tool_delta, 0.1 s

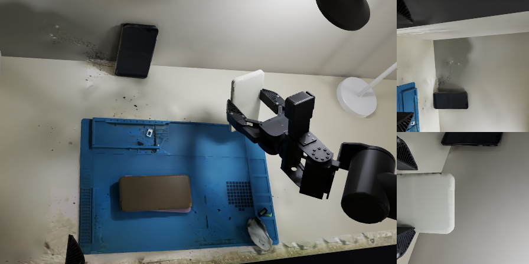R 351 709 426, -31 50 81, 89 -15 44, 76. L -40 608 107, 0 23 97, 100 0 0, 108. Camera 846, 29 87 40, 95 -32 0

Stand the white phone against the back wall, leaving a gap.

R500527517489511511460
